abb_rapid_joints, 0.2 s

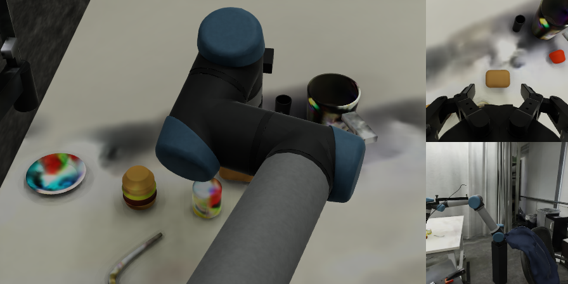R joints -131 -58 66 -119 -85 -14, 700 -409 893, 34 -17 -93, -45 -89 0, 85. Camera 15 -147 1561, 71 -23 -67, -31 -95 0
MoveAbsJ [-131.4,-58.1,65.9,-119.3,-84.7,-13.8], vmax, fine, tool0;
g_MoveTo 84.9;

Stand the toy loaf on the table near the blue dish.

MoveAbsJ [-131.4,-57.9,66.3,-119.8,-84.7,-13.6], vmax, fine, tool0;
g_MoveTo 85.0;
